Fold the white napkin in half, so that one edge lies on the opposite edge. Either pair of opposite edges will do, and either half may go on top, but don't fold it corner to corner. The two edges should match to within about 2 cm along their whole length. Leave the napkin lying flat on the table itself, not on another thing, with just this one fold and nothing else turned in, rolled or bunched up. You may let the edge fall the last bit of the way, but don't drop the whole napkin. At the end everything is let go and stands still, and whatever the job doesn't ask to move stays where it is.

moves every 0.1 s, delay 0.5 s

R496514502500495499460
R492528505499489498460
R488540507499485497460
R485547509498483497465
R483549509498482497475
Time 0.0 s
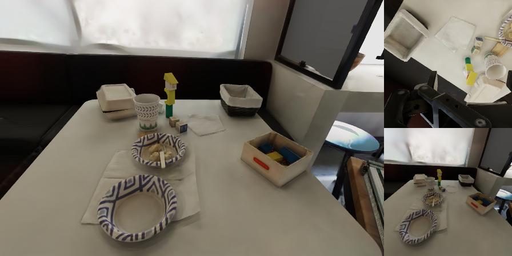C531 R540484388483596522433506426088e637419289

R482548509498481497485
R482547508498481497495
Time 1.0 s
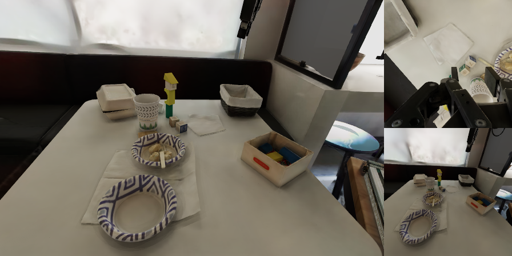C531 R533515392487598514466509406040e623417302

R486546509498482498500
R486546510499482498500
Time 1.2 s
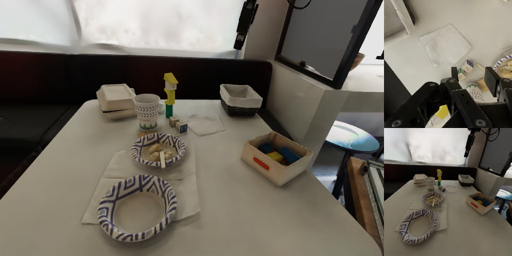C531 R532522393488599511475508404040e619417306

R486545510499482498500
R486546510499482498500
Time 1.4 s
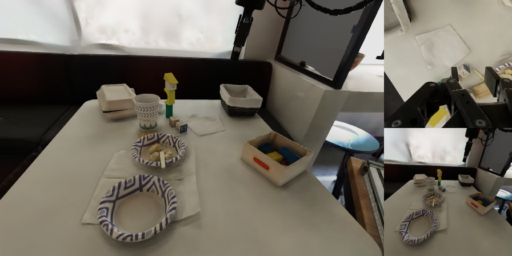C531 R531529393489599509484508402040e615418309

R486547510499481497500
R486547509499482497500
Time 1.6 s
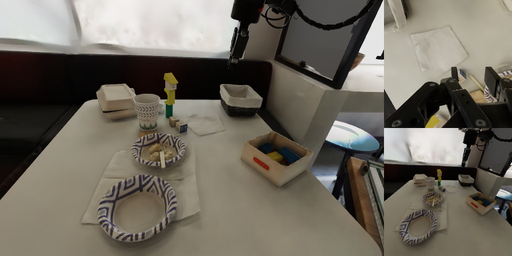C531 R530537393490599507493506400040e610419312

R486548508499482498500
R486548508498482498500
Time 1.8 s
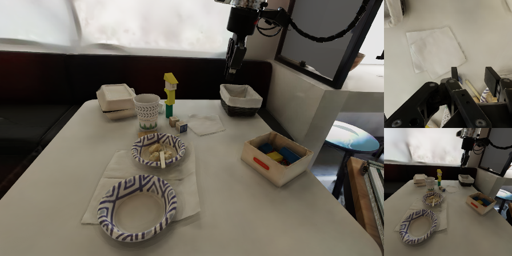C531 R529544394492599506502506400040e605421315

R488545508498483498500
R489533509499487499500
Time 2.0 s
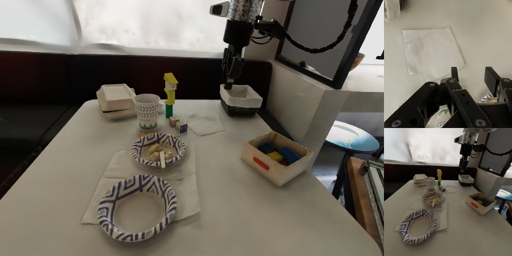C531 R528551394493600504511505401040e600423318

R490528509499489500500
R491523507499490501500
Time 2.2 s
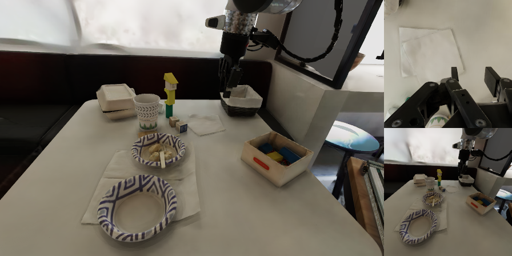C531 R528558394496600503520504402040e595425321

R492520506499491501500
R492518506499493501500
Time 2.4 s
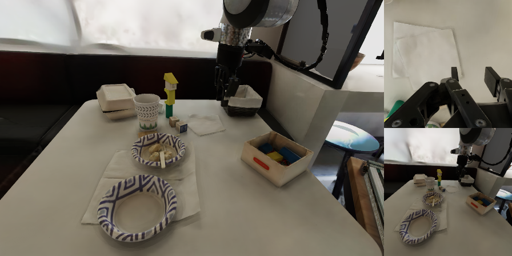C531 R527565394498600502529502404040e591428324

R492515506500494501500
R492512505500495502500
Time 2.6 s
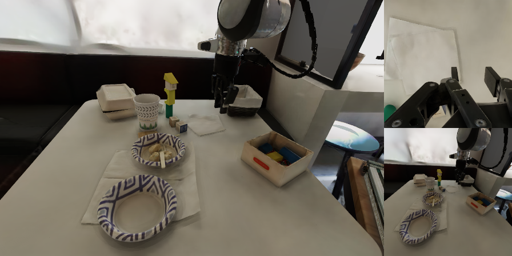C531 R526570395500600501534501406040e587431326

R493511505500495502500
R493510505500495502500
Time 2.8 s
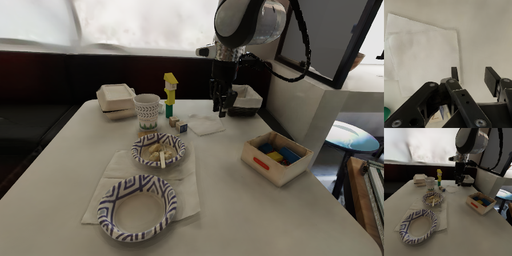C531 R526573395500600500539500408040e585432328

R494509505500496501500
R493508505500496501500
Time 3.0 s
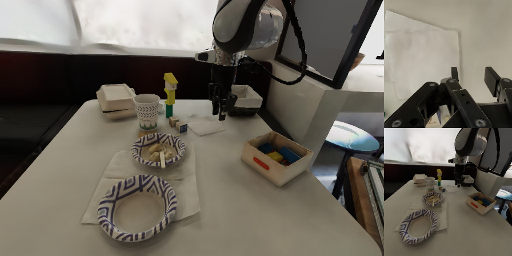C531 R526576395501600500541500409040e584434329

R493506505500497502500
R494503505
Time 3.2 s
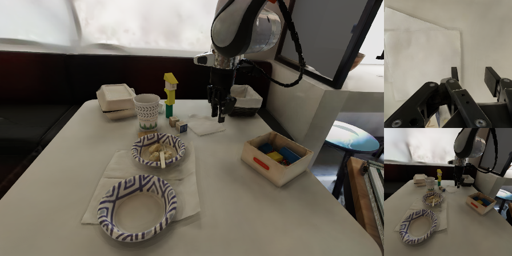C531 R526578395501600500543500410040e583435330

R494501505
R495499504
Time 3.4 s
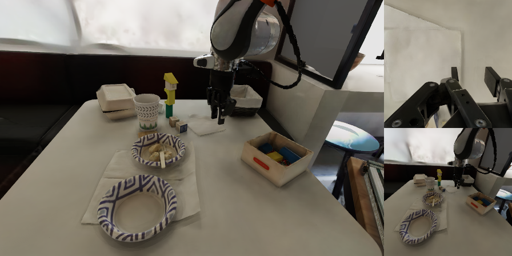C531 R526579395502600500545499411040e582435330

R494499504
R494499504
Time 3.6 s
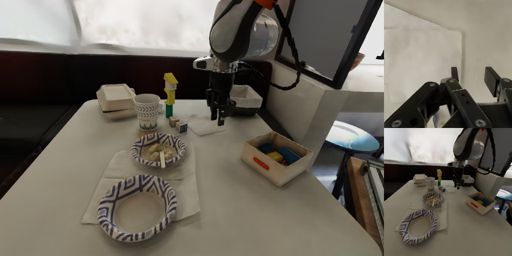C531 R526581395502600500546499411040e582436331

R495499503
R497500502
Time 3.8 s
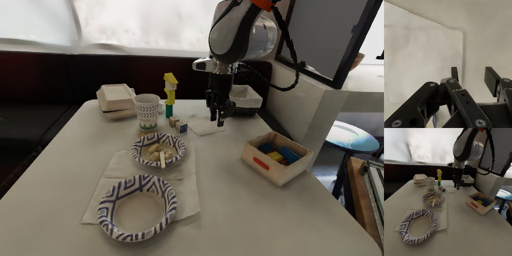C531 R526581395502600500547499412040e581436331

hold
hold
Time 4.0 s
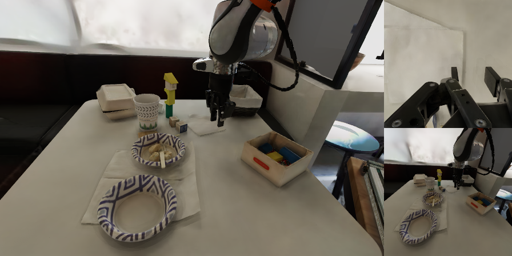C531 R525581396502600500547499412040e581437331

R499509500
R499516501
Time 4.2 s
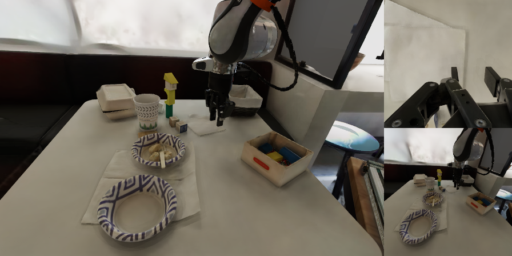C531 R525581396501600500548500412040e582437332

R500516502
R500518502
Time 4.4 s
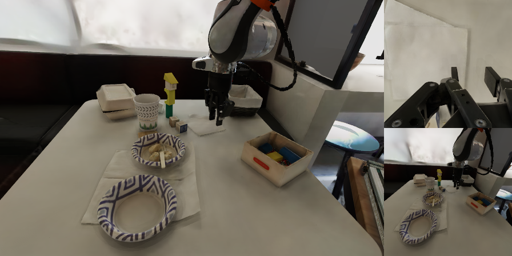C531 R524581397500600500548500412040e582437332

R500517503
R499515502
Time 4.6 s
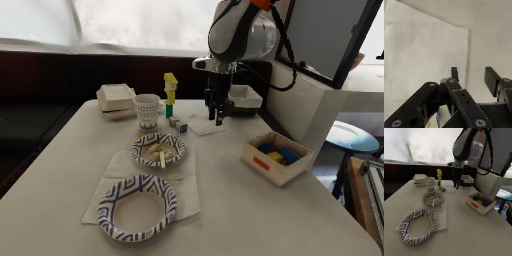C531 R524581396500600500548500412040e581437332

R499512502
R499510501
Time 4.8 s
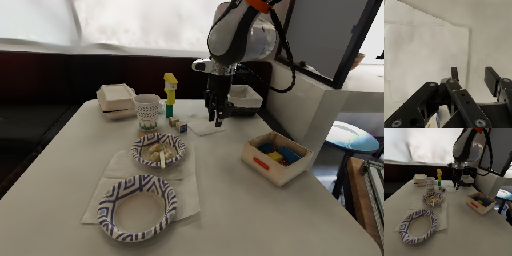C531 R524584396500600500548500412040e580438333

R499509501
R500509501
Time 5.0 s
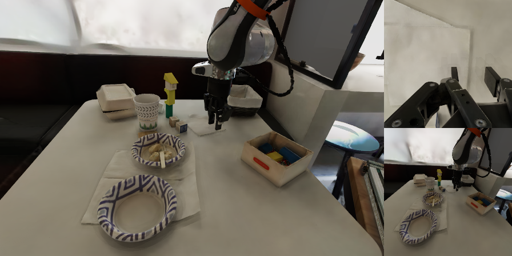C531 R524586397500600500548500412040e579440334

R500509501
R500509501
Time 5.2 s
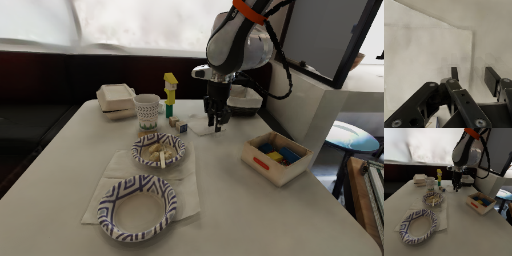C531 R524589397500600500548500412040e578441335

R501507500500500499460
R501507500500500499460
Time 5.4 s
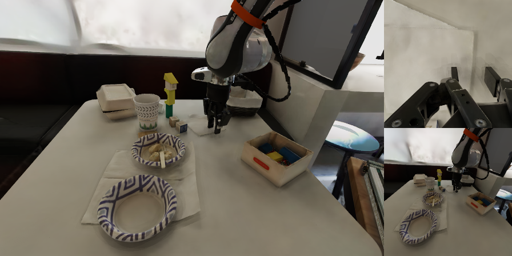C531 R524590397500600500548500412040e578442336

R502507498499500499463
R503508496499500499474
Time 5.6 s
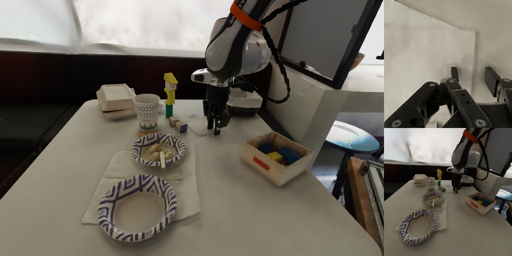C531 R524591397500600500548500412040e577442336

R504509495499500498483
R505509495499500498492
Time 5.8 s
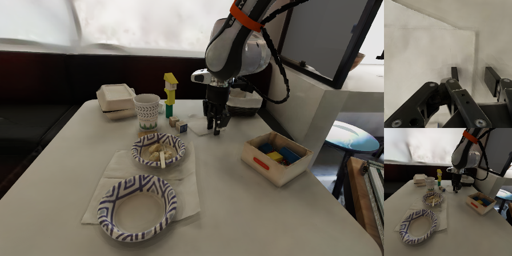C531 R523591397499600500547501412037e577443336

R505509496499500498492
R505509496499500498492
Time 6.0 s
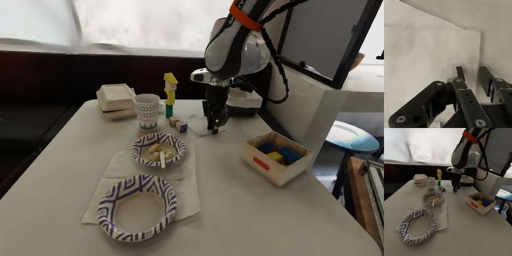C531 R523591398499600501547501412018e577443336

R505509496
R505509496
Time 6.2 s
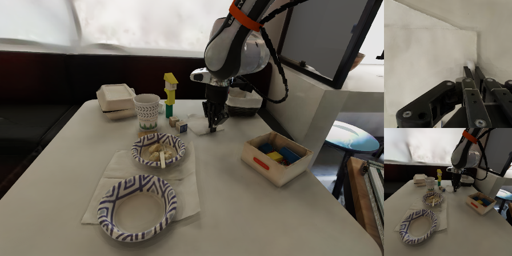C531 R523591398499600501547501412009e577443336

R505509496
R505509496
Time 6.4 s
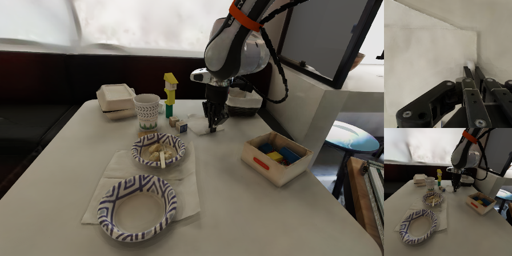C531 R523591398499600501547501412009e577443336

R505509496
R505509496
R505509496
R505509496
R505508496
R505509496
R505509496
R505509496
R505509496
R505509496
R505508496
R505508496
R505508496
R501490501
R497471507
R494458513
R493447518
R494447523498500498492
R495452526496500496492
R495464529494499495492
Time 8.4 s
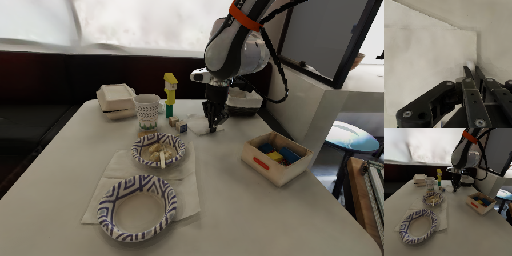C531 R522590398499600500548501412009e577443336

R494475532493499494492
R492487533491499492492
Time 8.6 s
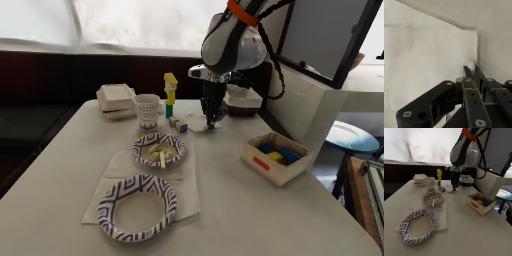C531 R519585401498600500547500412009e578442336

R490498533489499491492
R488507531488499491492
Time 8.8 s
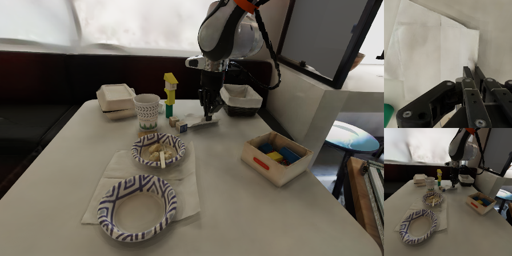C531 R517578404498600498547499412009e579441336

R487513531487499491492
R487516529486500491492
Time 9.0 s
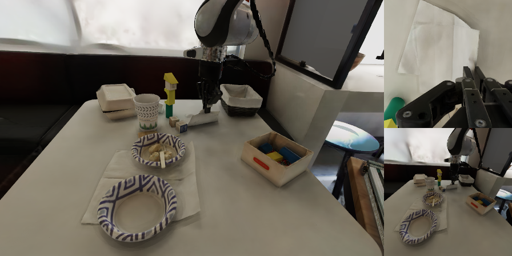C531 R516573408500600494547495412009e580441337

R487518527486500492492
R486518527488500493492
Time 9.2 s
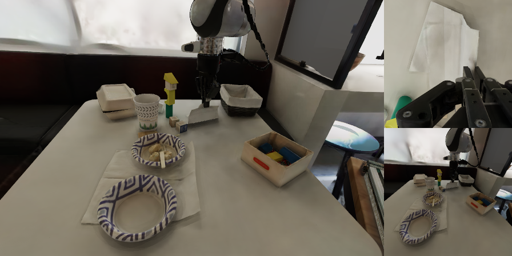C531 R515572411503599489547489412009e578445340

R486517527490500494492
R485515527494500496492
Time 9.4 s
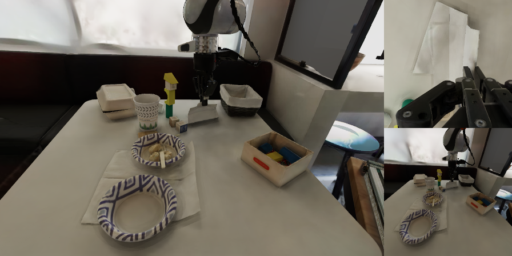C531 R514573415508598483547481414009e576451345

R485513526498500497492
R488508520
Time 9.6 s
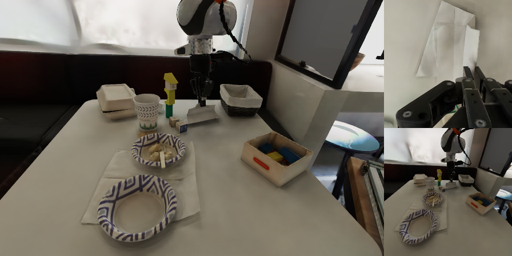C531 R513576418512596476546473415009e573460350

R490504517503500499492
R491503515504501499492
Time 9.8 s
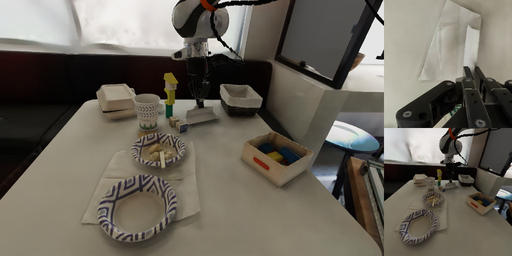C531 R511579421515594470545467417009e571470354

R494503512504501499492
R495500510504501499492e498512500
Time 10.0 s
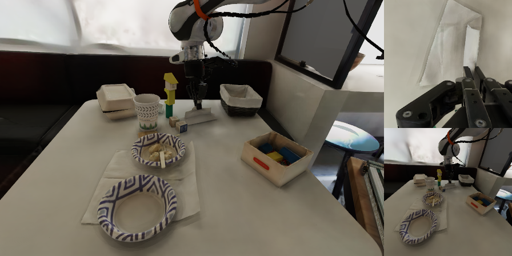C531 R509582424515593468545464418009e570480357

R497499508504501499492
R497499508505501499492
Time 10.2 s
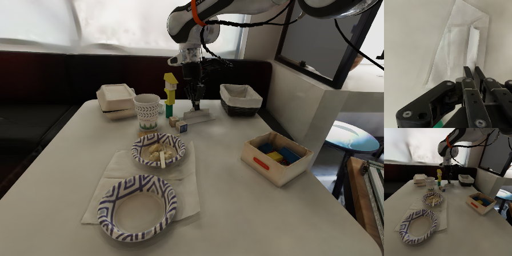C531 R508584427515594468546465418009e570486359

R497500509506501500492
R498501508506501499492
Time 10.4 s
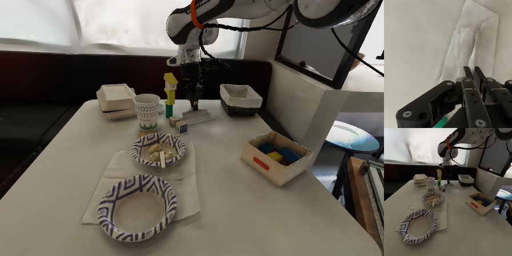C531 R506585428514594469546466418009e570490359

R500499504504501499492
R501497501503501498492
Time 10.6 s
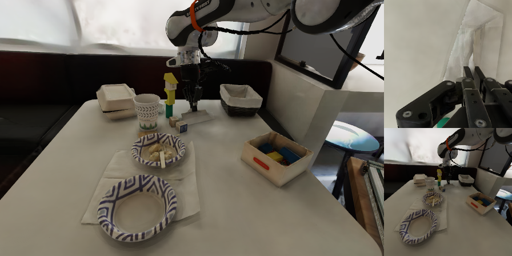C531 R506586429514594470546467418009e570491359

R502494500502501497492
R502493499502501497492
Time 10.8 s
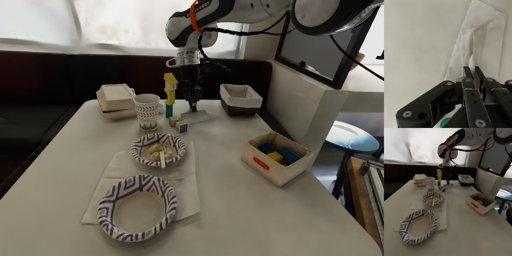C531 R505587430512595472547469417009e570492359

R502493499502501497492
R502493499502501497492
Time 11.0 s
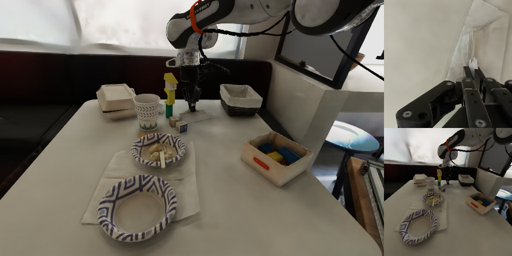C531 R505588431511596473547471416009e570492359

R502493499502501497492
R503493500502500497492
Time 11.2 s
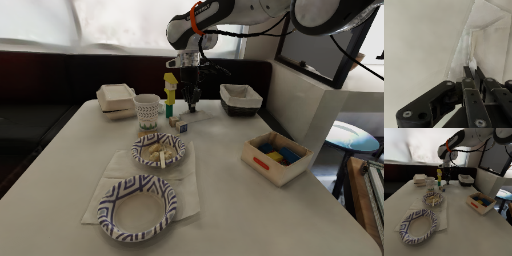C531 R505589431511596474547471416009e570492359

R503493500502500497492
R504495500
R504498500
R504500501
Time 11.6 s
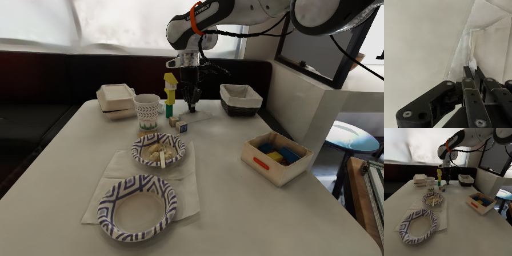C531 R504589431511596474546472416009e569491359

R502502501
R501502501
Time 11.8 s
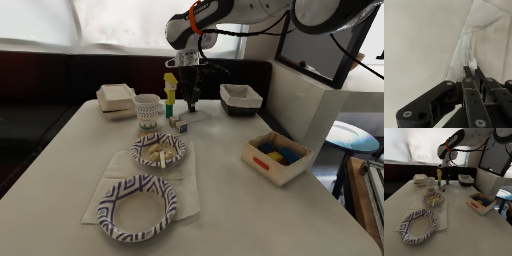C531 R504588431512596475546472416009e569490359

hold
hold
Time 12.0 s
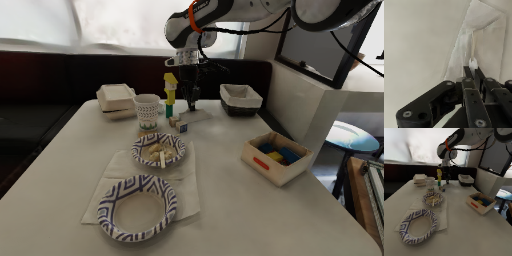C531 R504587431513596475546472415009e569489358

hold
hold
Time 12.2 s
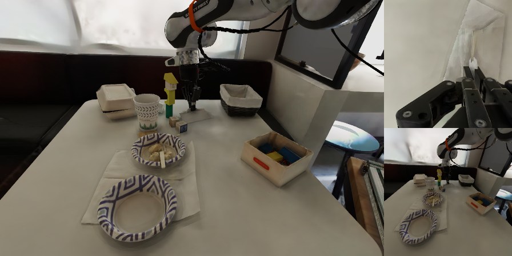C531 R505587431514596475545472415009e569489358

hold
hold
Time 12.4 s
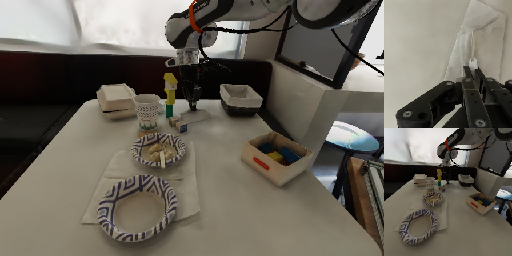C531 R505587431514596476545472415009e569489358

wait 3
R498500500500500501518
R498500500500500501518
R499500500500500501518
R499500499499500501508
hold
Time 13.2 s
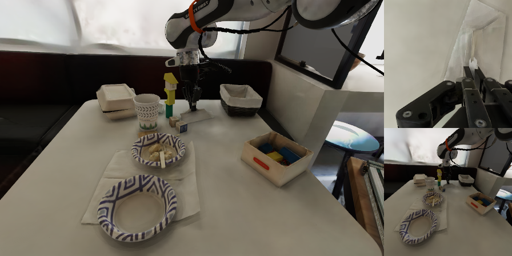C531 R505587431514596476545472415009e569489358

hold
hold
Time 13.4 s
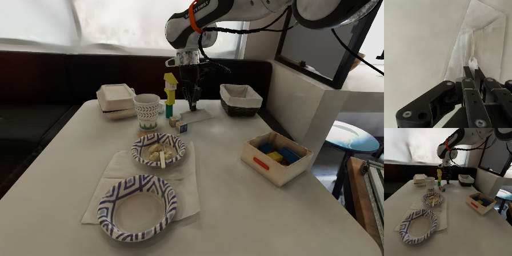C531 R505587431514596476546472415019e569489358

hold
hold
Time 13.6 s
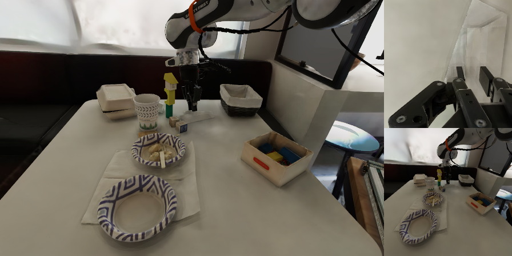C531 R505587431514596476546473415027e569489358

hold
hold
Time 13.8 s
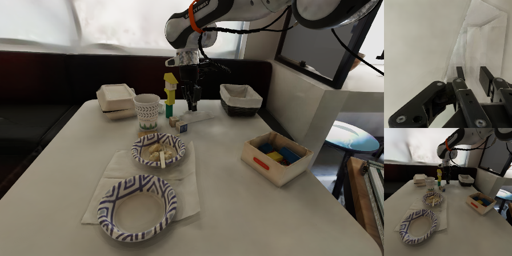C531 R505587431513596476546473415027e569489358

R500487500504500502509
R500485499505500502509
